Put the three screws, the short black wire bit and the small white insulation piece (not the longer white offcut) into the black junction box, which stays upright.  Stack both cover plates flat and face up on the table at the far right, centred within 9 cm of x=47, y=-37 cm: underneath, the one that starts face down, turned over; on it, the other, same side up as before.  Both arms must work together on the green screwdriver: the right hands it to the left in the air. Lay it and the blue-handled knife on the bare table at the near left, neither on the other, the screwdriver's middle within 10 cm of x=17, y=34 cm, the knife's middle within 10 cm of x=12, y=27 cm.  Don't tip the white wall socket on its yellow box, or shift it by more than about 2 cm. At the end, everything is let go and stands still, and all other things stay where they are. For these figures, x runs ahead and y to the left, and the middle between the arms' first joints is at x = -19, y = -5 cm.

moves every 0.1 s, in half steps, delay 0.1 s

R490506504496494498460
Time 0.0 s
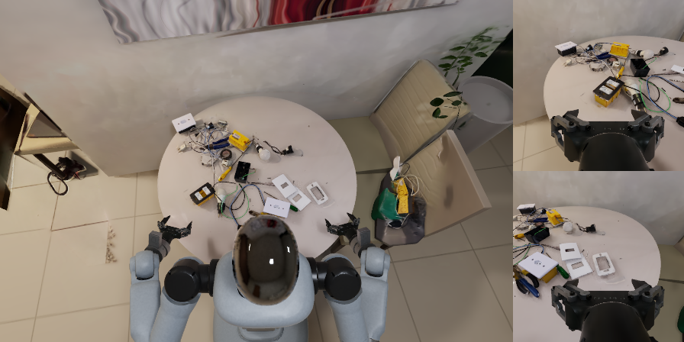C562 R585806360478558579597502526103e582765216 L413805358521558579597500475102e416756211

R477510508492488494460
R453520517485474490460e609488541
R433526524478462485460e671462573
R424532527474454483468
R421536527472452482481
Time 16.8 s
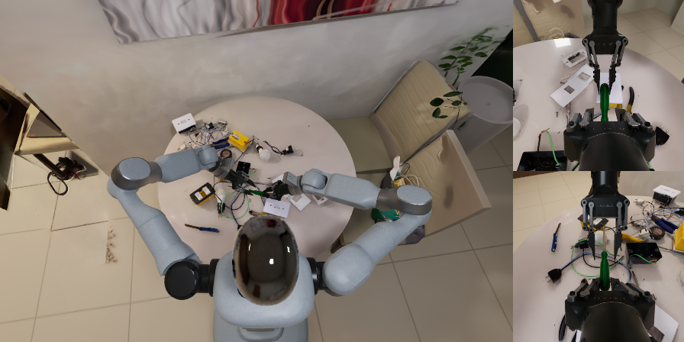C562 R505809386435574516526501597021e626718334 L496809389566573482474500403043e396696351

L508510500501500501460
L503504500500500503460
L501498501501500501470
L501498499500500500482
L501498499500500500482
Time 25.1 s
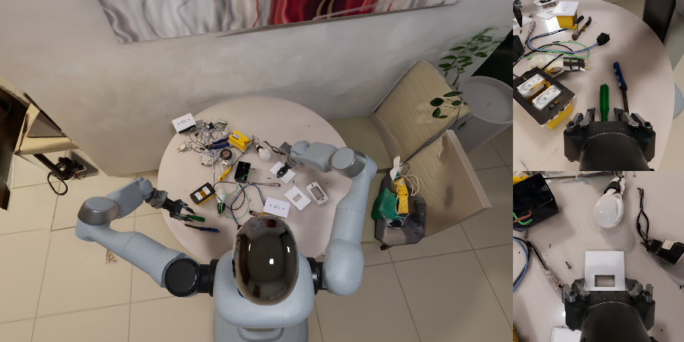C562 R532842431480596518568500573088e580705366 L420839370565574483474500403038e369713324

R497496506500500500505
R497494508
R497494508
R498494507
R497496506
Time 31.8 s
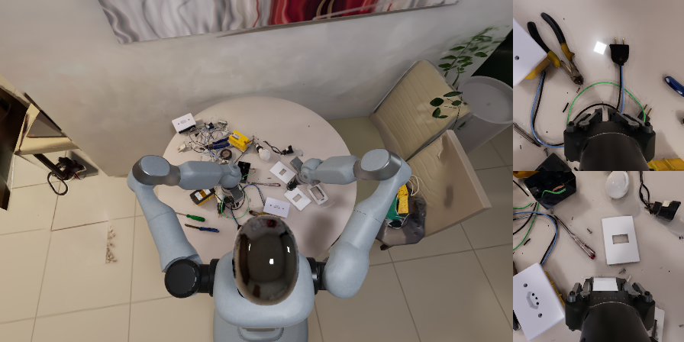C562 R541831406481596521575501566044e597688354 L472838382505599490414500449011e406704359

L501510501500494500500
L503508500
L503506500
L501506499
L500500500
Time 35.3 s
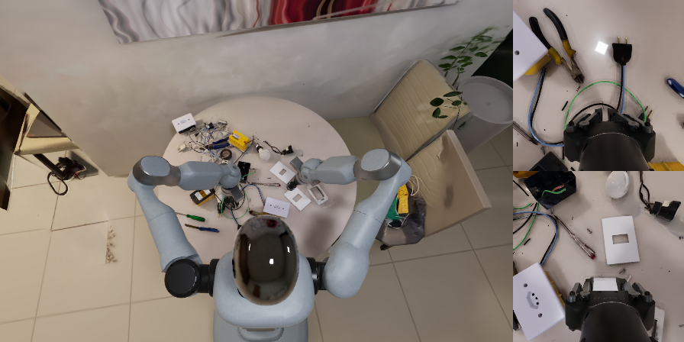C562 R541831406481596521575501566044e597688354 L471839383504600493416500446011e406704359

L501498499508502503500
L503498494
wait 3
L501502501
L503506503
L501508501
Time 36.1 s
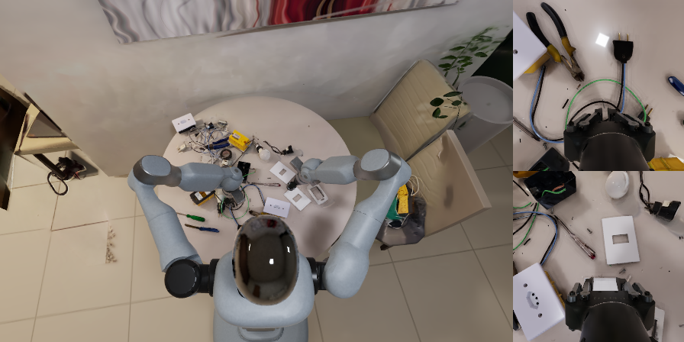C562 R541831406481596521575501566044e597688354 L471839383503600497415501447011e407703360

L500508500
L499508499
L500508500
L500508500
L500506500
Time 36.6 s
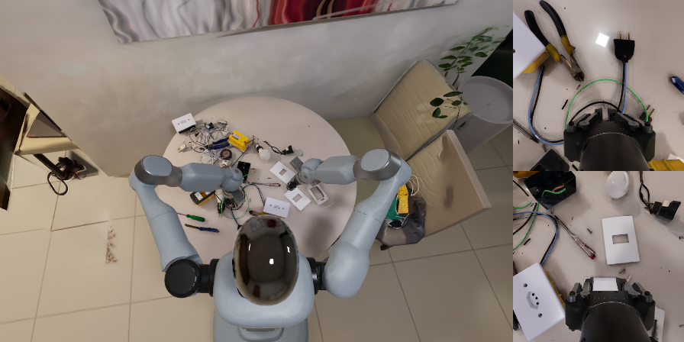C562 R541831406481596521575501566044e597688354 L471840383503600497415501447011e407704360

L499506499
L500500500
hold
L500498500
hold
L500498497
L503498494
L503498492
L503498492
L503500494
hold
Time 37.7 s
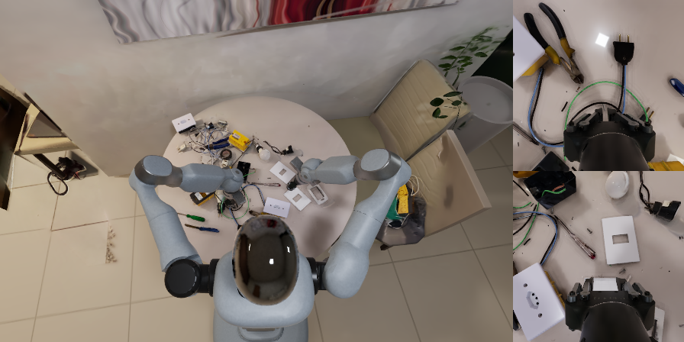C562 R541831406481596521575501566044e597688354 L472840382503600497415500447011e408704360

hold
hold
L501502499500500500489
L501502499500500500489
hold
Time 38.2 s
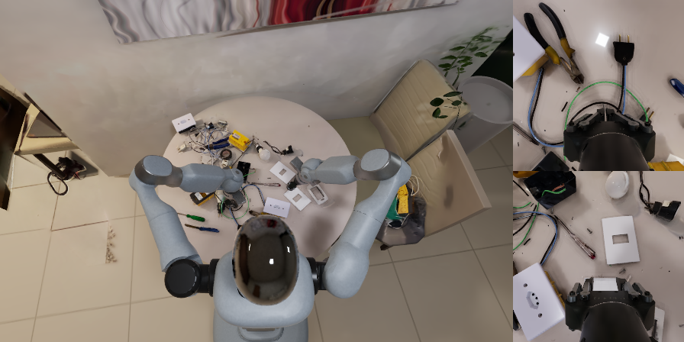C562 R541831406481596521575501566044e597688354 L472840382503600497415501447000e408704360

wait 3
L501500504
L503498509
L501496513
L501494516
L500474511
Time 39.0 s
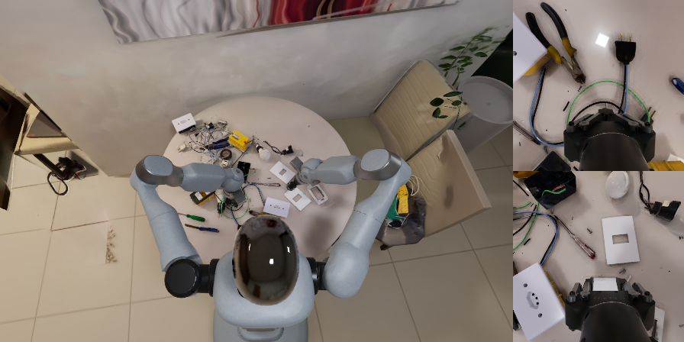C562 R541831406481596521575501566044e597688354 L472840383503600496415500447000e408704360

L500454508
L501464507
L500488503
hold
hold
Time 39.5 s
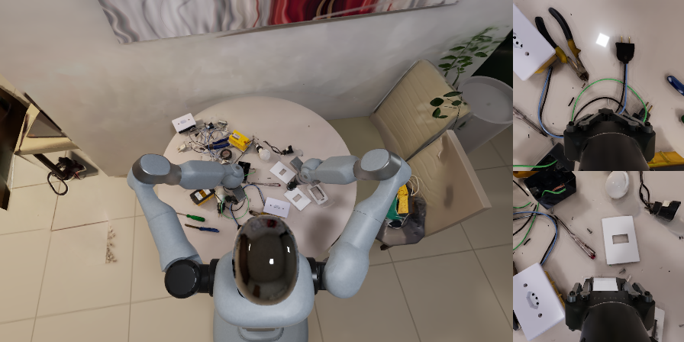C562 R541831406481596521575501566044e597688354 L472834384503600497415500447000e407701359

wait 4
L497504497501498501514
L497510491501498501509
L499514487501498501507
L498516486
L500510492
L502504496
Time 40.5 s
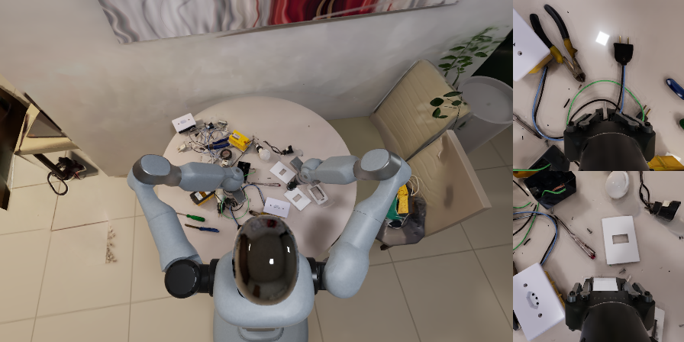C562 R541831406481596521575501566044e597688354 L471837382501600497416500446009e407702360

hold
hold
L503506500501498499500
L504512499
L502510496
L501510499
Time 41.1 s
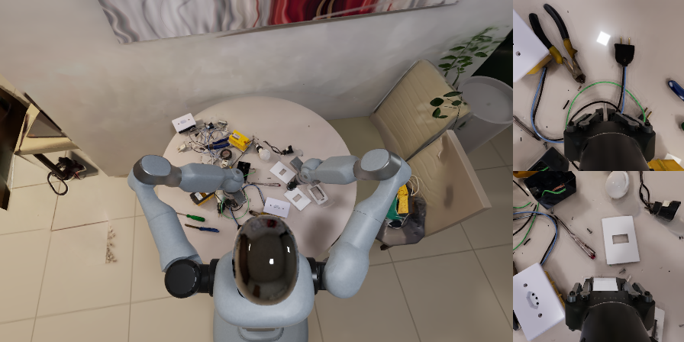C562 R541831406481596521575501566044e597688354 L472838382502600498417501445009e407703360

L503510500
L503510500
L501508501
L500506503
L499506501
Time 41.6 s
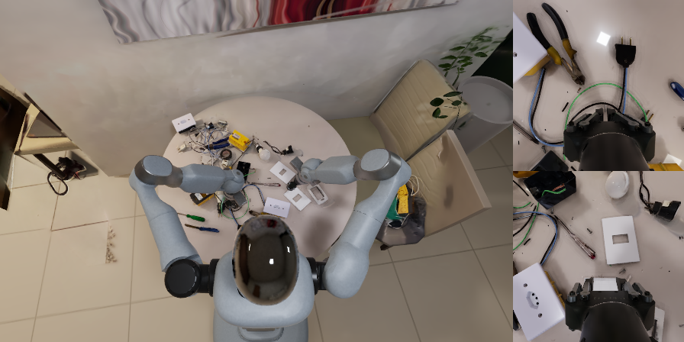C562 R541831406481596521575501566044e597688354 L472840382502600498417501445009e408704360

L500506500
L500508500
L501508501
L500500500
hold
L500498500
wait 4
L499500501
L500502500
L500502500500500500492
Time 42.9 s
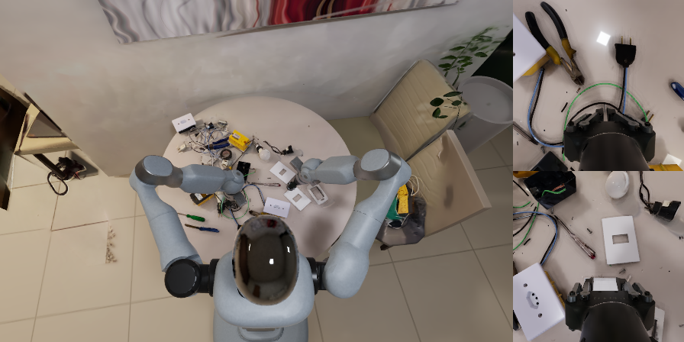C562 R541831406481596521575501566044e597688354 L472840381502600498417501445008e408704360

L500502500500500500492
hold
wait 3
L501498504
L501498507
L501496510
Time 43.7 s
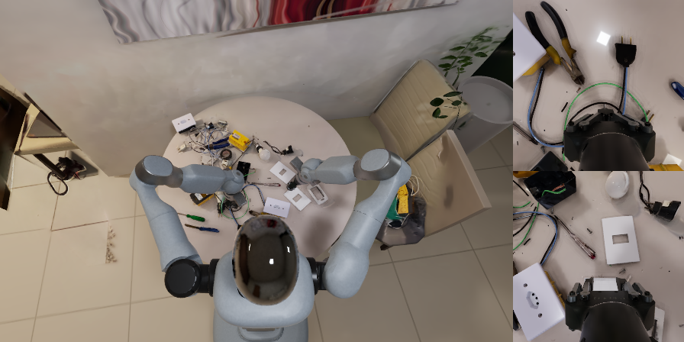C562 R541831406481596521575501566044e597688354 L472840382502600498417501445002e408704360

L500494508
L501474507
L503454506
L504466504
L503488500
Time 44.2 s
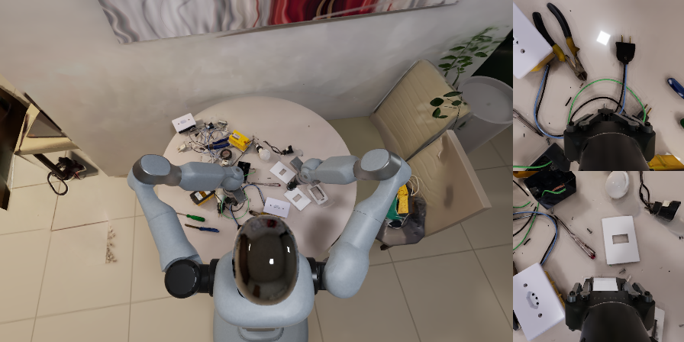C562 R541831406481596521575501566044e597688354 L472835384502600498417501445002e407702359

L500498497
hold
hold
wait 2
L501486507
L502474514
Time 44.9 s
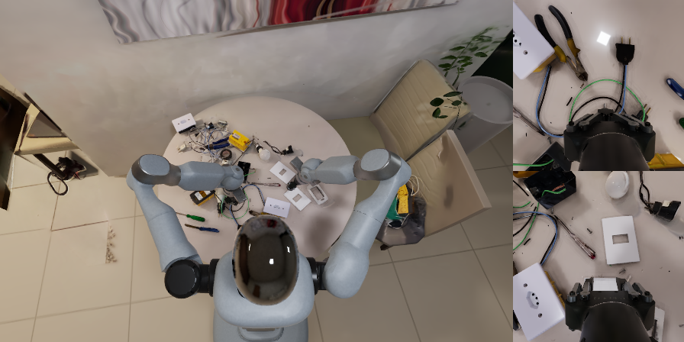C562 R541831406481596521575501566044e597688354 L472834383502600497417500445002e408700360

L508462550506494503499
L511458580508490506499
L521460611512488508499
L521468625512484508499
L521472631512484508499
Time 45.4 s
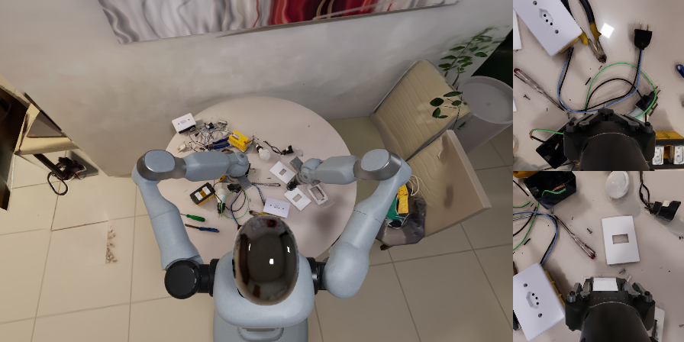C562 R541831406481596521575501566044e597688354 L475824403497600504421500438002e415698362

L515476631512484510499
L511500609511486509499
L505524591511486506499
L494554552505490506499e531558515
L490566531503494503499e518560511
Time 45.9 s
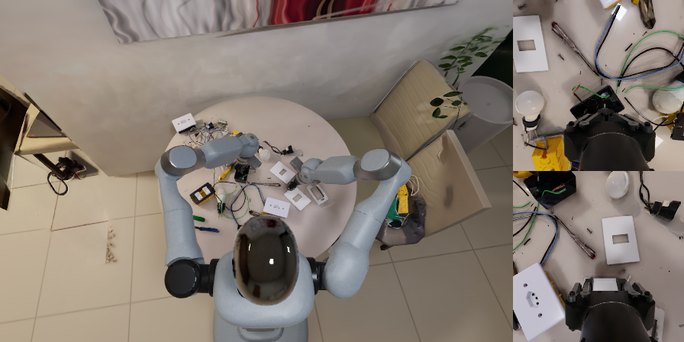C562 R541831406481596521575501566044e597688354 L478826427489599512428500430002e429703367

L494552511
L495530510
L498512507
L499506501
hold
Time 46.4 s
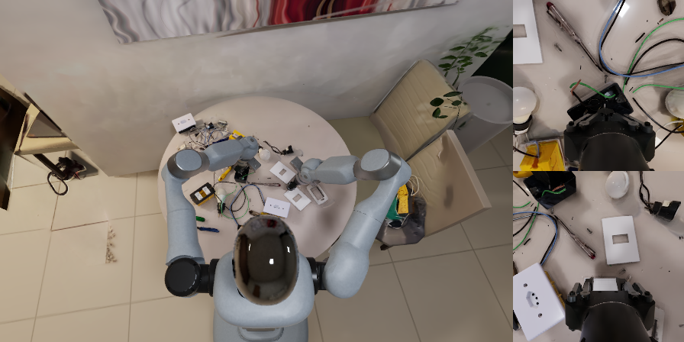C562 R541831406481596521575501566044e597688354 L477834428489599511430500429002e431710368

hold
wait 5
L500502500500500500514
L500500500500500500512
L499500499500500500509
hold
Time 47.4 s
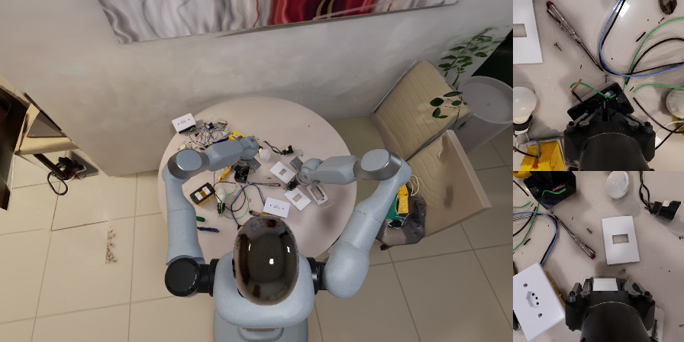C562 R541831406481596521575501566044e597688354 L477834429489599511429500429012e431710368

hold
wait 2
L501482499500502500500
L504466496500506500500
L512446483499516499500
L518436470494524497500
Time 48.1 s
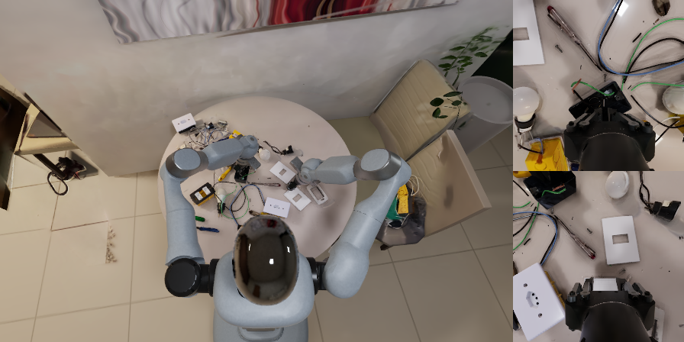C562 R541831406481596521575501566044e597688354 L477828427489599512426500433013e429706367

L529460440492538497500
L534490416490550495500
L537520390485560495500e471498492
L534530384485562495500e476508495
L537540392486556494500
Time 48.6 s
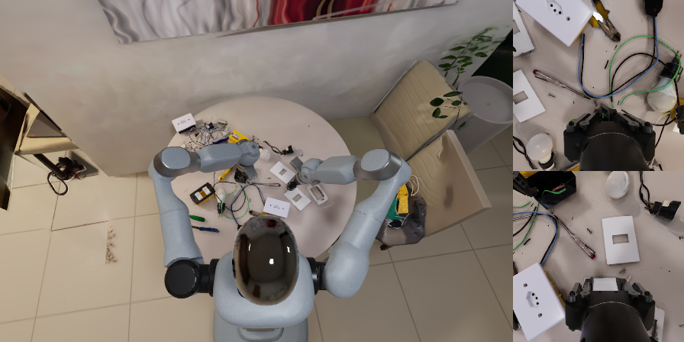C562 R541831406481596521575501566044e597688354 L485826407497600506404499473013e423700365

L531544403487550495500
L515538437490530498500
L508530462494516500500
L505516487500506500500
L503506492
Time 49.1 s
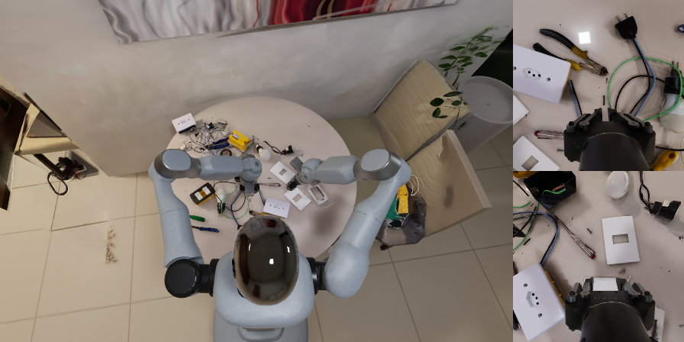C562 R541831406481596521575501566044e597688354 L490834394500600500400500498013e423703366

hold
hold
hold
L503506497
L502510496
L500512497
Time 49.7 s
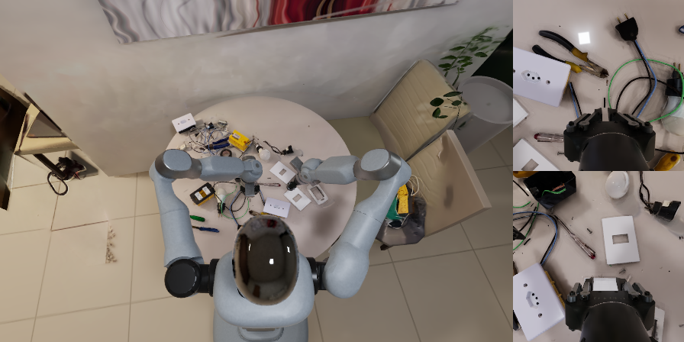C562 R541831406481596521575501566044e597688354 L490834393500600500400500498013e423704366

L500508500
L500508500497500500500
L500510500
L500512500
L500510500
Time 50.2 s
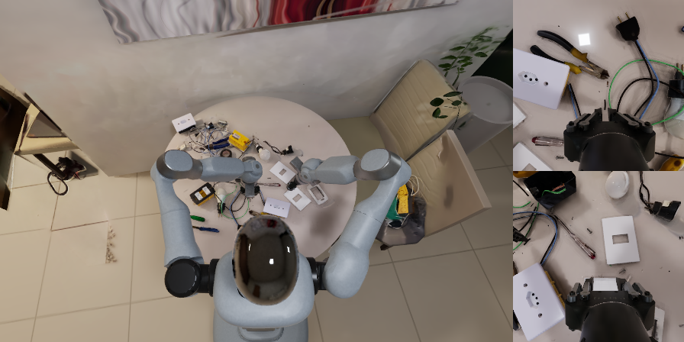C562 R541831406481596521575501566044e597688354 L490837393500600499400500498013e424705366

L500510500
L500510500
L500512497
L500508500
L500506500
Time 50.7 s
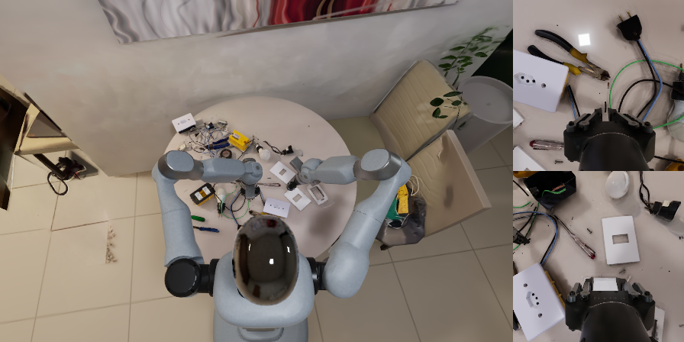C562 R541831406481596521575501566044e597688354 L490839392500600499400500498013e424707367

L500506503
L499508501
L499506501
L499506501
L501506501
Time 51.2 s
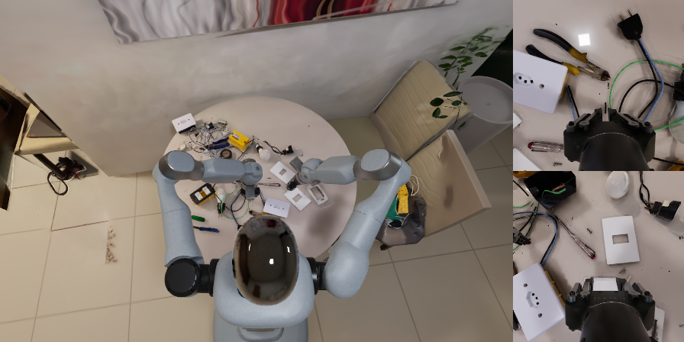C562 R541831406481596521575501566044e597688354 L490840392500600499400500498013e425707367

L500506500
L500500500
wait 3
L500500500500500500487
L500500500500500500487
L500500500500500500494
hold
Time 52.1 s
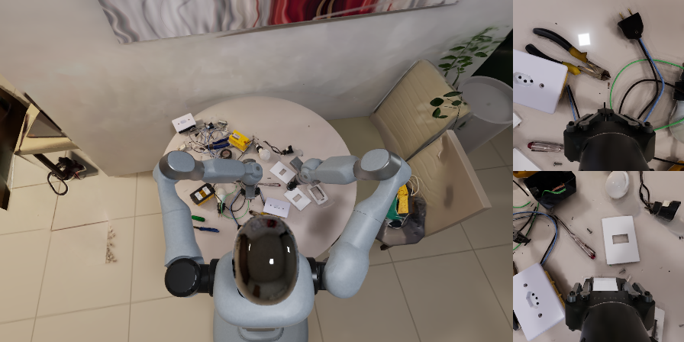C562 R541831406481596521575501566044e597688354 L490840393500600499400500498002e425707367

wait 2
L500476500
L500452500
L501462504
L503488500
hold
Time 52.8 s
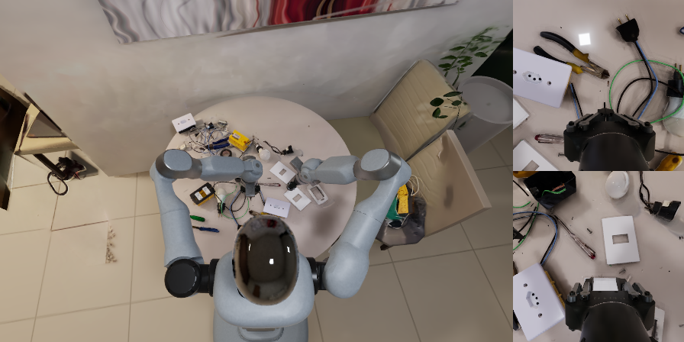C562 R541831406481596521575501566044e597688354 L491834393500600499400500498002e423703366

hold
hold
L497488506
L495476513500498500498
L491462549507492499498
L484456577510488499498
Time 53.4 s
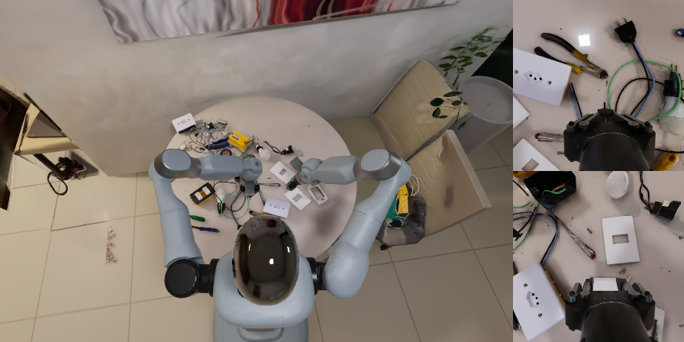C562 R541831406481596521575501566044e597688354 L489831396500600500400500497002e422702366

L475458602513484499498
L473464618514482498498
L471470622514480498498e494510500
L471470622514480498498e500514503
L475500600513484499498
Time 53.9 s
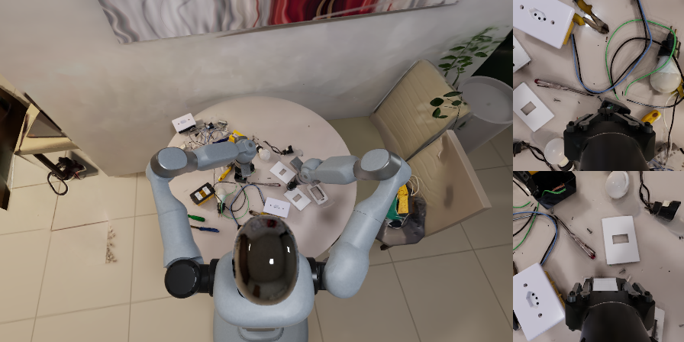C562 R541831406481596521575501566044e597688354 L483822423501599511402503482002e422702365

L480526584510486499498
L493552548504490499498
L490562531506494500498
L497546514
L498528507
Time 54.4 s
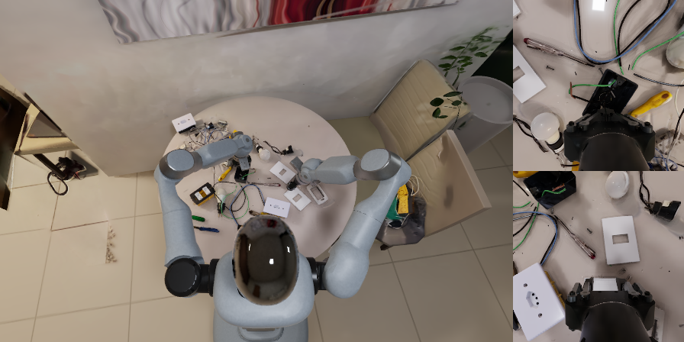C562 R541831406481596521575501566044e597688354 L480833434500599516403504475002e425709367

L503506509
L500502503
hold
hold
R493518507 L500500503500500500514
R487534512 L500500503500500500511
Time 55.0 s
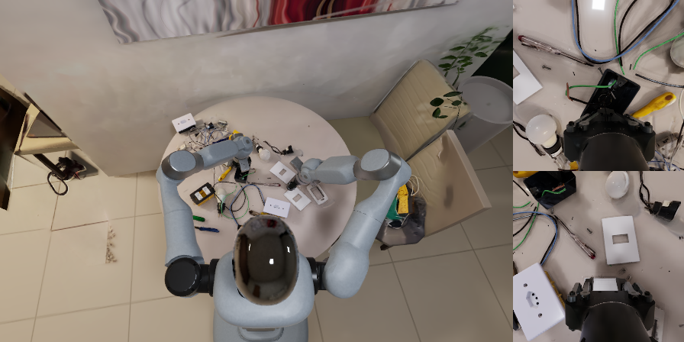C562 R541832406481596521576501566044e597690355 L480834435500599517403505475004e426710367

R487542512 L500482497500500500508
R490542512 L502466493
R501528501 L498430489
R510512493500504500500 L494406481
R528504483500514500500 L470408468
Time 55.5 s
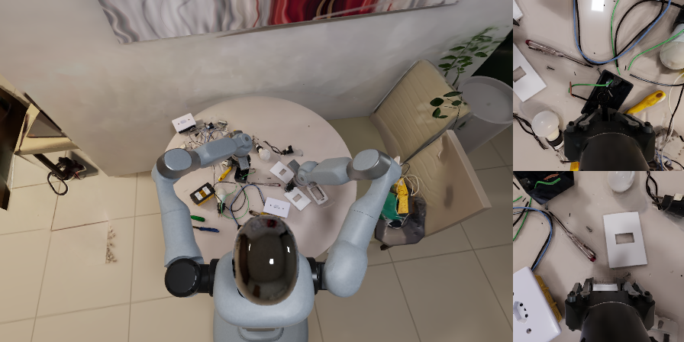C562 R540840408481596521576501565044e596695357 L479822433500599516403504474012e420704364

R536502472500522500500 L449426454
R538500467500524500500 L422450439
R534500466499522501500 L411460433
R521498478499514501500 L404466428499502501540
R509494489500506500500 L406464429497502500540
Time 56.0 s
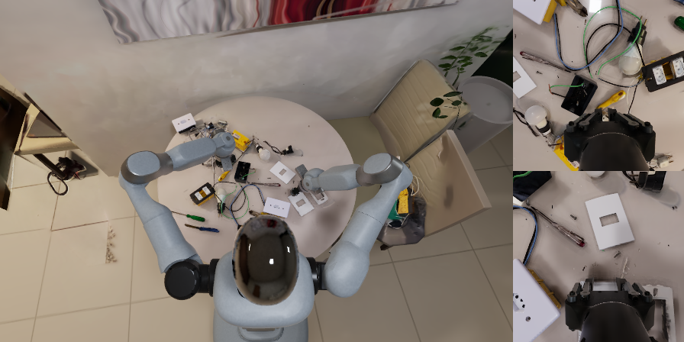C562 R548840401485596524587501550044e604694352 L458808420500599517404504474024e399692352

R506474492504502502500 L412466432499502499540
R508458488510502505500 L413468439500500500528
R523454457526500514540e594494419 L440476452500502500516
R534456422539500524540e634516373 L463482469500502500507
R542474387539502530538 L485492484
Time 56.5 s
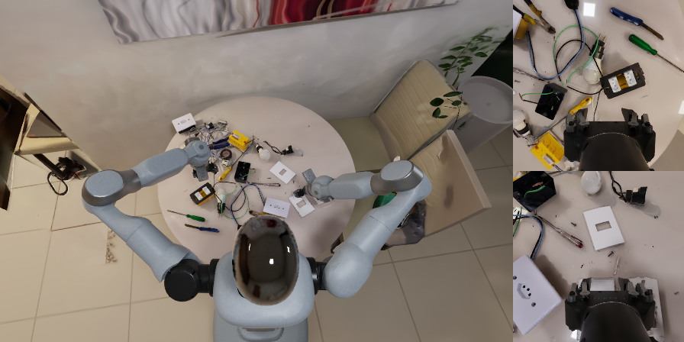C562 R553830395477587543587499550072e617695337 L439801407500599517403505475069e382689336

R541482388544502530520 L496496496
R545502387544504530509
R548518390541504530500e571594350
R544528413529504522500e544580383
R545528439521506514500
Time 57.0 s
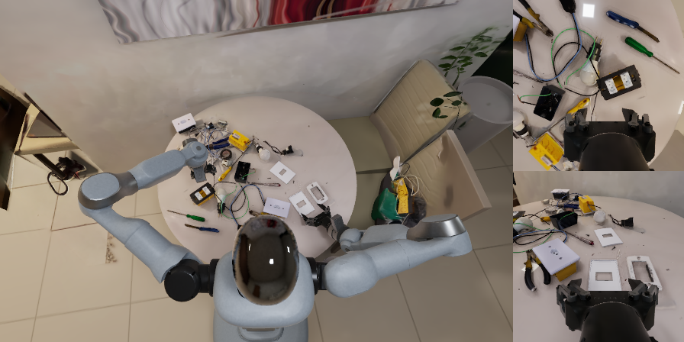C562 R563829371457554572587501550092e639709306 L439800406500599516403505475070e380689334

R524512475511502506500
R512514486e503508483
Re502504487
hold
hold
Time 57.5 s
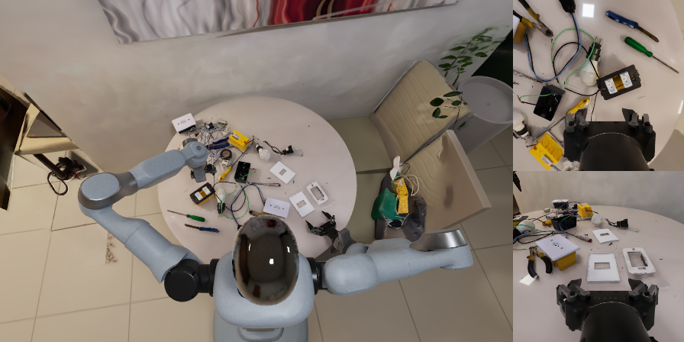C562 R565830368457549575587501549092e641715300 L438800406500599517403504475070e380689334

hold
R497512508
R491524517501498499500
R482540528e485534555
R479554533499496499500e482546552
R482542530
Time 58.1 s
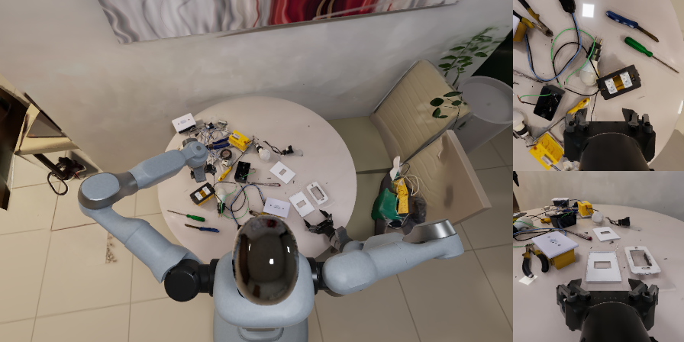C562 R563838373456549575586501550092e639719308 L438800406500599517403504475070e380689334

R483524526
R488512519e497520500
R492508515e505518485
R501504507500500500460
R501500501500500500460
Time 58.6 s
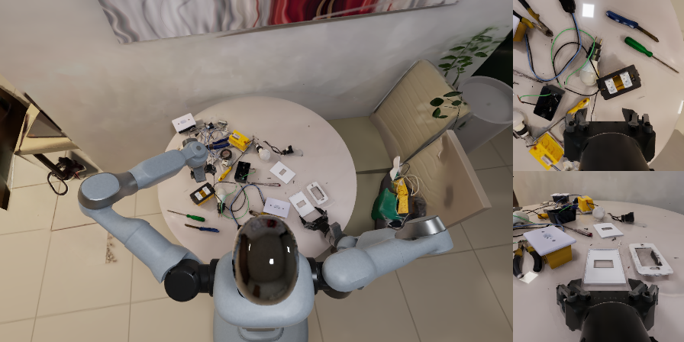C562 R559841377455549574586501552083e637725312 L438800406500599517403504475070e380689334

R503502500500500500460
R503502500500500500460
R503502500499500499460
R503504500499500499460
R501502499
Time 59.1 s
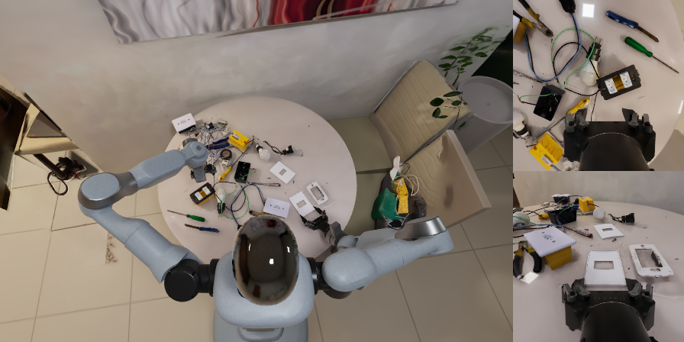C562 R560841377455549574585500552080e638724311 L438800406500599516403504475070e380689334

R503502497
R501502499
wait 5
R501486499
R501468499
R501436507507494493490
R499412520513488485490e526466399
R508416541525474468490e519474406
